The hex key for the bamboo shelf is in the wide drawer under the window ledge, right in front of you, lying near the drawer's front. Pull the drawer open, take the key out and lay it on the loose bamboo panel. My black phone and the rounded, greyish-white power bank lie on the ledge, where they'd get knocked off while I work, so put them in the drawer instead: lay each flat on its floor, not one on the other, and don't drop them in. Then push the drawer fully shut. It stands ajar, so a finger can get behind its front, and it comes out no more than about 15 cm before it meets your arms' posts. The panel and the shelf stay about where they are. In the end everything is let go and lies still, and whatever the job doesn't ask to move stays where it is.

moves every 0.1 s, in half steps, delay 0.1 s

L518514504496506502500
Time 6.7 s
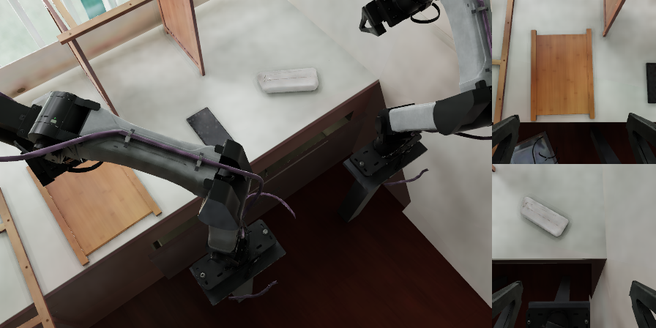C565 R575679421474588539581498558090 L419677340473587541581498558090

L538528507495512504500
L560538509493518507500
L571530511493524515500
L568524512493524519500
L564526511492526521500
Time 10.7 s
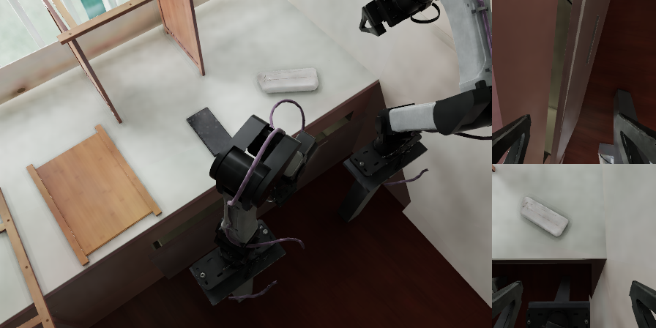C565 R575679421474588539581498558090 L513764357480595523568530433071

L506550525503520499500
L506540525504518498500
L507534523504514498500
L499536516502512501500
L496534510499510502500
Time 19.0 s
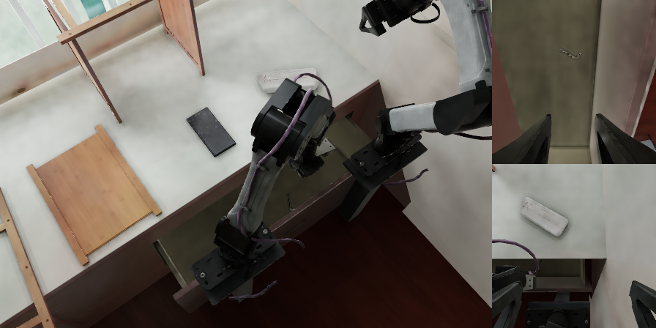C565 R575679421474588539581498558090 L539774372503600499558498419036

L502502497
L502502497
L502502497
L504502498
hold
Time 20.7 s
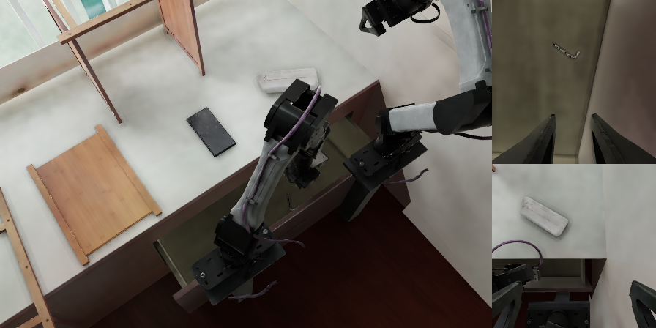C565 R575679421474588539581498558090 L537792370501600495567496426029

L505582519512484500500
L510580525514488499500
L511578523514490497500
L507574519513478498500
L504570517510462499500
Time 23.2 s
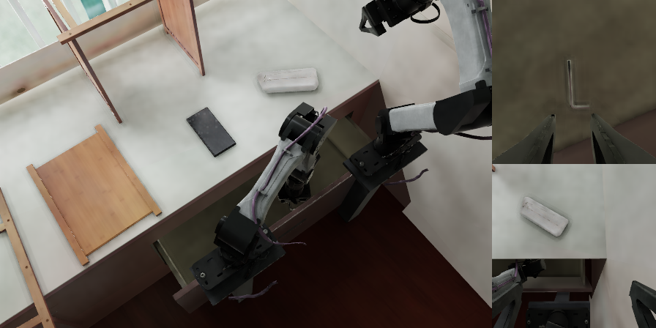C565 R575679421474588539581498558090 L538832372503600500600497506029

L492502502502496504500
L492502502
L493502500
L494502499
L497502498
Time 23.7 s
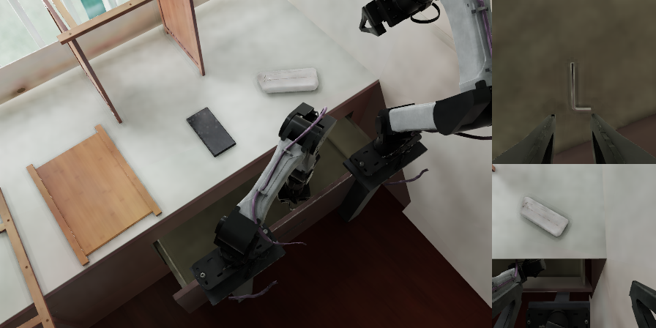C565 R575679421474588539581498558090 L537832373502600501600498508029

hold
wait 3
L499530502
L500558507
L500554507
L501542506
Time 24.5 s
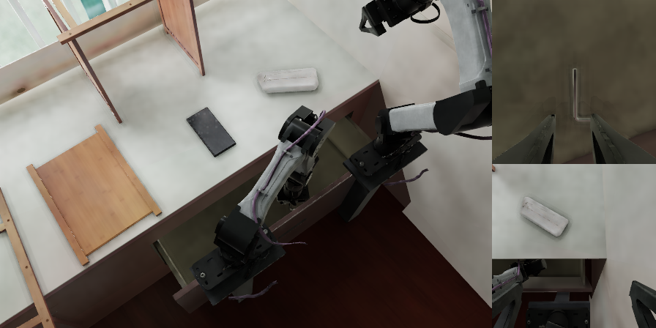C565 R575679421474588539581498558090 L536838373501600501600499508029

L505528508
L511518516
L508510510
L504504505
L504504505
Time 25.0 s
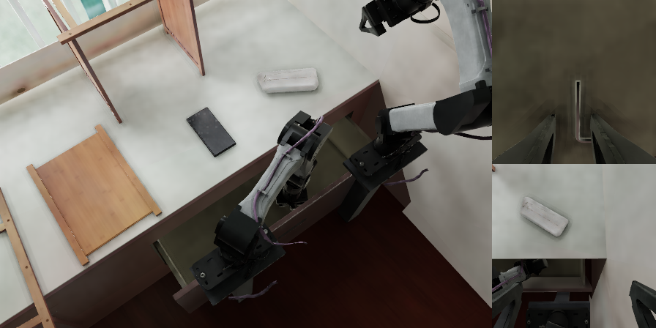C565 R575679421474588539581498558090 L536843373501600501600499509029

L504504505503500499484
L504504505501500498484
L501504503502500501492
L498504499
L497504498
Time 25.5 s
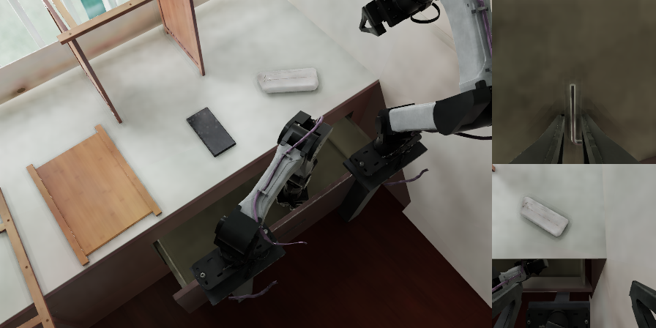C565 R575679421474588539581498558090 L537843374502600501600498509014

L497504498
L497502501502500501486
L497502498502500501486
L493504496
L493502496
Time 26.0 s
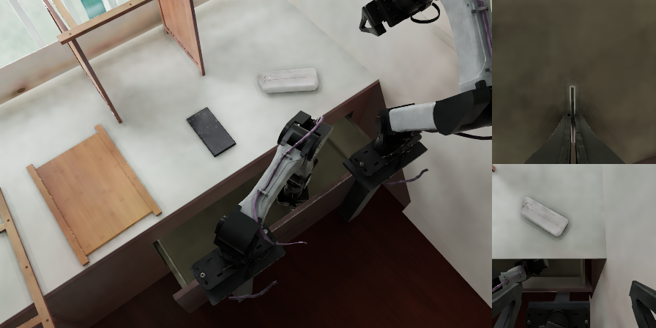C565 R575679421474588539581498558090 L538843374502600502600497509003

L493502496
L493502496
L493502496
L493502496
L493480496
L493458496
L494436499
L504416509
L528420538505500491498
L542434557510500487498
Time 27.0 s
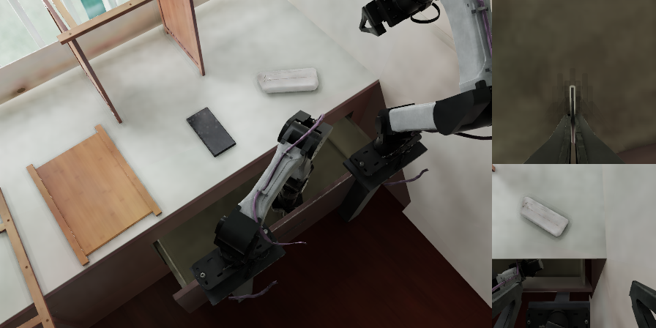C565 R575679421474588539581498558090 L531839367496600498600504509003

L538454549507500488498
L526468530503500492498
L524470526503500492498
L525470527503500492498
L524470526503502492498
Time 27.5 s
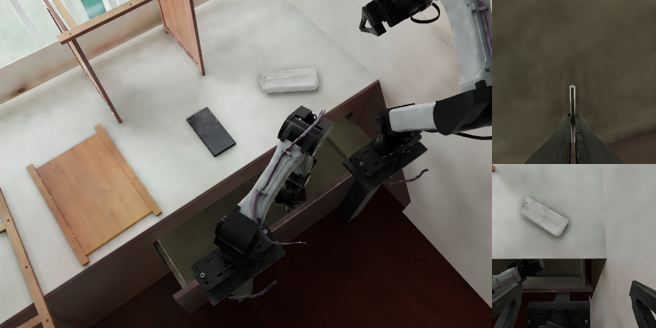C565 R575679421474588539581498558090 L533836371498600500600502509003

L521476523503502492498
L514486511
L505498496
L499504490
L498504492
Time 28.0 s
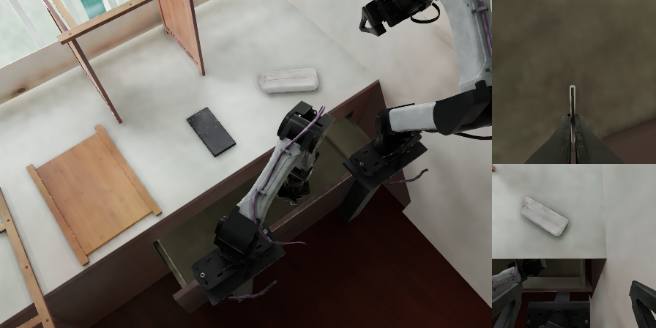C565 R575679421474588539581498558090 L537832375501600502600498509003

L497504493
L496504495
L498504496
L496504495
L498504496
L498504496
L498504496
L498496496499508502498
L499490494499516502498
L500478493499532502498
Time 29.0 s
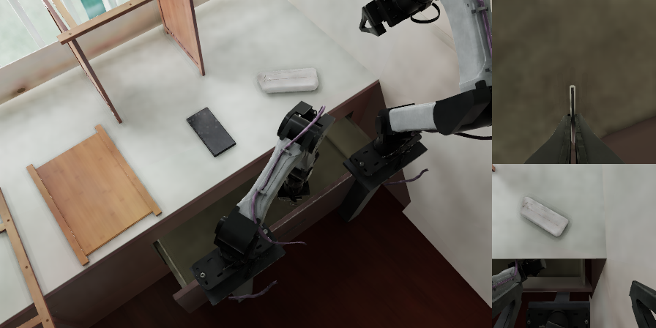C565 R575679421474588539581498558090 L536832374501600501600499507003

L505466496502544501498
L513454506503552499498
L520446517507556497498
L522446521507558497498
L520448513504560498498
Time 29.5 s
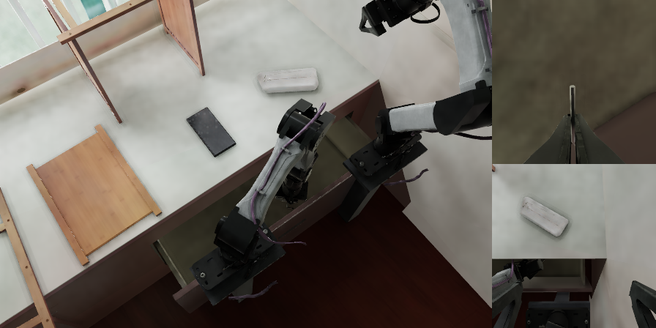C565 R575679421474588539581498558090 L535827371500600499598500482003

L516452508503560499498
L514452504503560499498
L514446504503560499498
L516442505503560499498
L518414509504552498498
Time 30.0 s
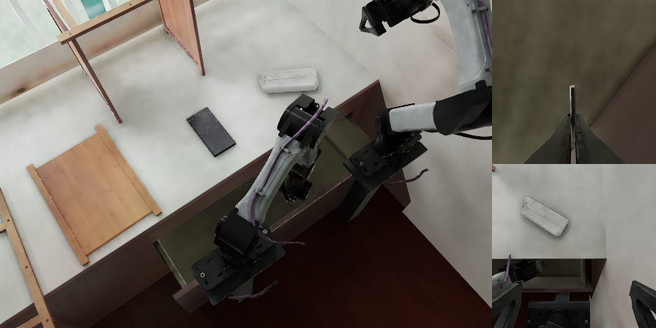C565 R575679421474588539581498558090 L536819370500600499586499450003

L515392509504544498498
L511370509504528498498
L508362510504518498498
L494364499500510500498
L482368484496506500498
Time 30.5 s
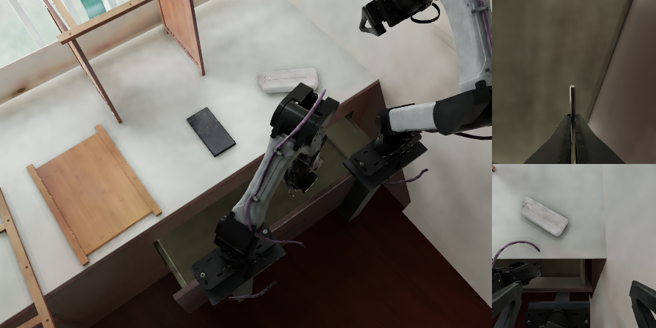C565 R575679421474588539581498558090 L537798372502600501574499433003

L470372472493504500498
L466372467493502500498
L462372470493492500498
L464372471493486500498
L462372470493476500498
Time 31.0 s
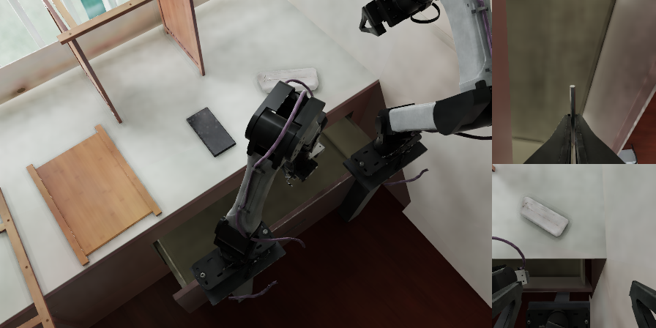C565 R575679421474588539581498558090 L533772369503600502574499432003

L459374468492468502498
L449378464489460503498
L445380464489456503498
L426392468492454502498
L412404471494452501498
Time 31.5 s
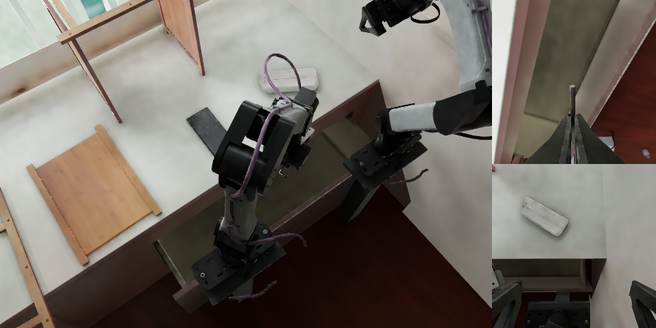C565 R575679421474588539581498558090 L524748365502600501585499448003

L404436473496456500498
L406466473494462501498
L416488472494470501498
L420498474496476500498
L418496480498480499498
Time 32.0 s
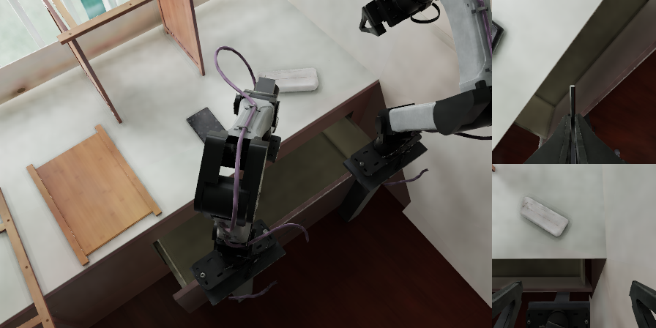C565 R575679421474588539581498558090 L505739362502600499597498474003

L420494488501482498498
L422496489503484499498
L422498489503484499498
L423498488503484499498
L421496491503484499498
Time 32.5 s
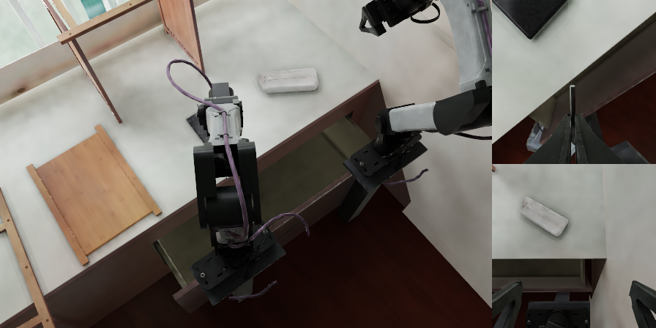C565 R575679421474588539581498558090 L487739358502600498600498492003

L420498493504484500498
L422498494504486500498
L418500496504486500498
L415500501504486500498
L413498507506486501498
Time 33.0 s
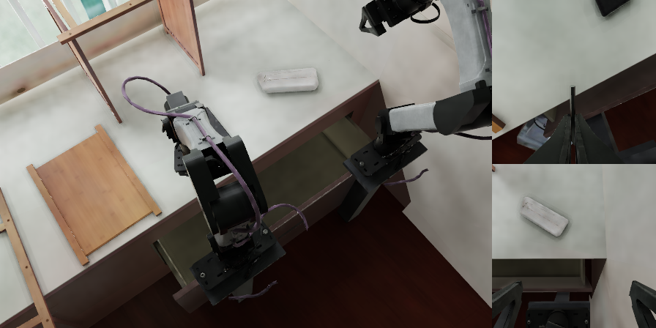C565 R575679421474588539581498558090 L470740354503600497600497508003

L410494513508484503498
L407494513509484505498
L408496512507484504498
L407498510507484504498
L403496508507482504498
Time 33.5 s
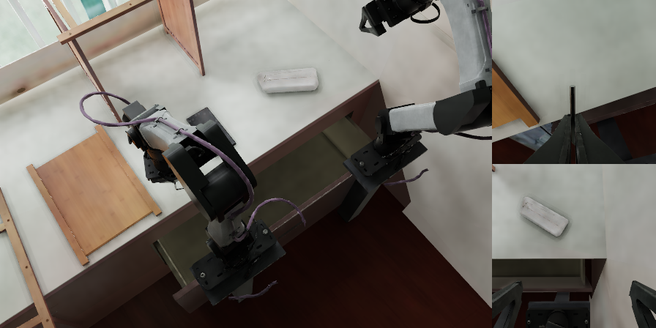C565 R575679421474588539581498558090 L453741352504600498597497523003

L403496508507482504498
L404496507507482504498
L403498506506480506498
L405498505504480505498
L404498504504480505498
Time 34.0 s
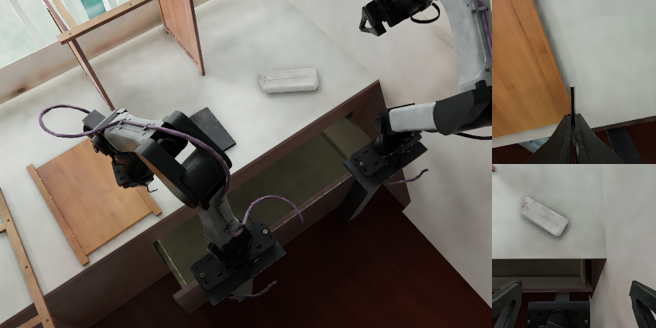C565 R575679421474588539581498558090 L436741350504600499593497538003

L403498501505480503498
L408498497503480502498
L411504496502478501498
L413508496501478498498
L420510496501478498498
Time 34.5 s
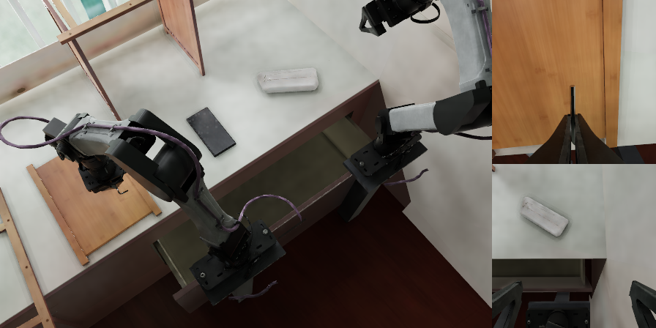C565 R575679421474588539581498558090 L417742349502600501586498550003

L445508497501482498498
L466518498501486498498
L478526501501490498498
L479528504501492498498
L478528505503492502498
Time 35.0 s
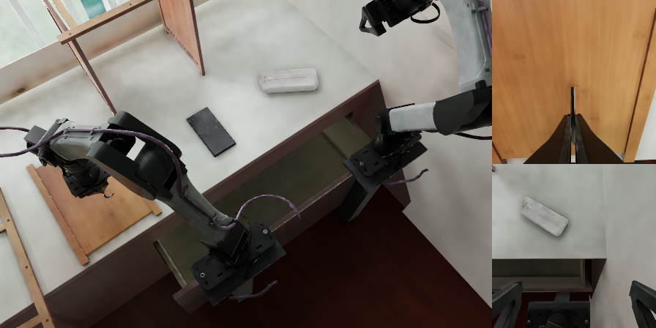C565 R575679421474588539581498558090 L409746347504600500582497557003

L478524510504494505498
L479522511505494508498
L486526508504494505498
L491530504
L493530503
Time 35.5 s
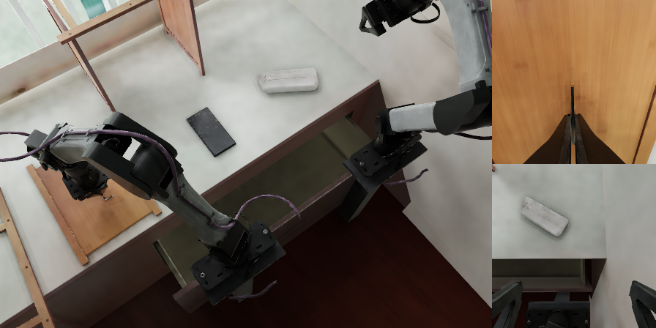C565 R575679421474588539581498558090 L407749347502600501582498558003

L493530503
L493528503
L493522503
L493516503
L493512503
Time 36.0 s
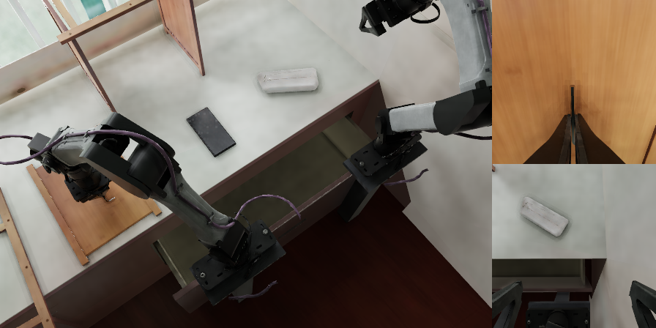C565 R575679421474588539581498558090 L407753347502600501581498558003

L496512502
L496512502
L496512502
L497510501
L499506502
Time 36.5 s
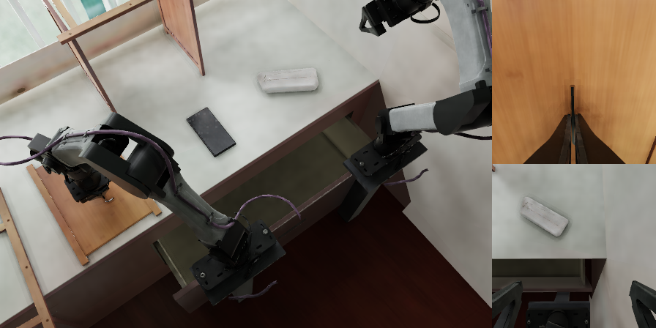C565 R575679421474588539581498558090 L407754347501600501581498559003

hold
hold
hold
hold
hold
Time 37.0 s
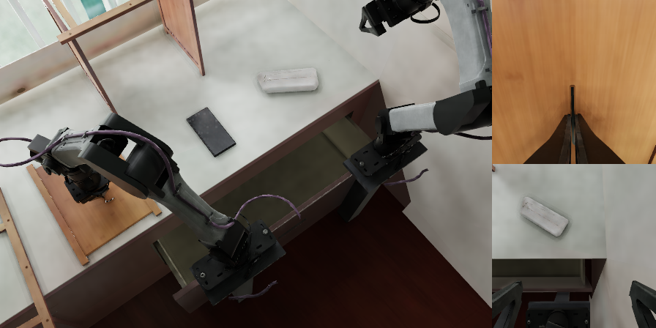C565 R575679421474588539581498558090 L406754347501600502580498560003

L500500500498502499520
L500500500498502499520
L500500500498502499515
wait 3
L500484500
L498468499
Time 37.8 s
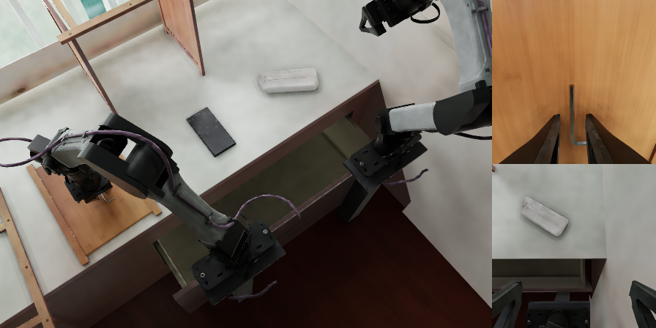C565 R575679421474588539581498558090 L406754348502600502580497560021

L507450507
L514432516
L541416532
L559398548
L570404558502500508510
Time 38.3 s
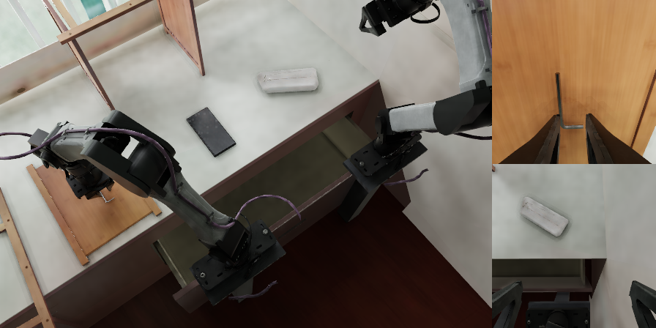C565 R575679421474588539581498558090 L410749350506600500581496559021

L576426552501498506510
L571454537499494502505
L575476530498492499510
L575480535499492502510
L571478537501494503506
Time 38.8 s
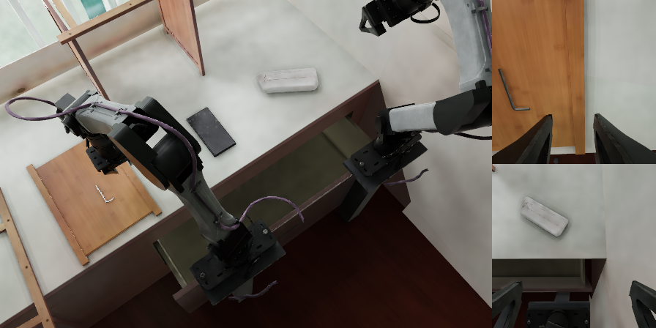C565 R575679421474588539581498558090 L424740361505600499582496557037

L570476543503494507511
L568476542503492507511
L565478540504492505506
L564478544506492506511
L566480545506492506510
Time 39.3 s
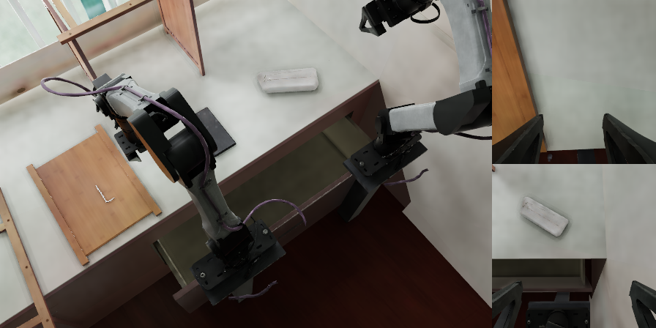C565 R575679421474588539581498558090 L439740370505600497583497556052

L564480542506492506506
L564480544506492506511
L564480544506492506511
L562480545507492504505
L564480549507492504510
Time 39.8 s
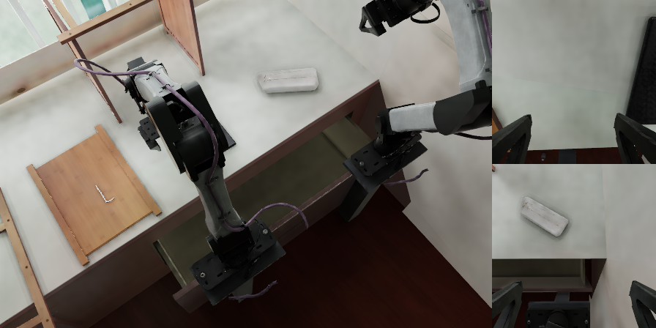C565 R575679421474588539581498558090 L453740379505600496583498555069

L561482549507492504510
L557482549505492503506
L539486536505492503500
L531492526502492501511
L529494522500492500511
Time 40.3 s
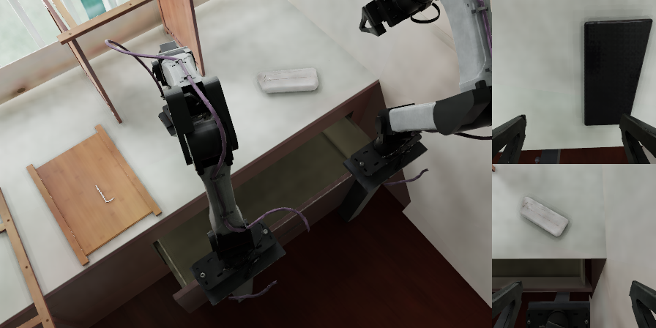C565 R575679421474588539581498558090 L465739388503600498584498555081

L527494524502494501506
L529492522
L524492517
L518490516
L514492516
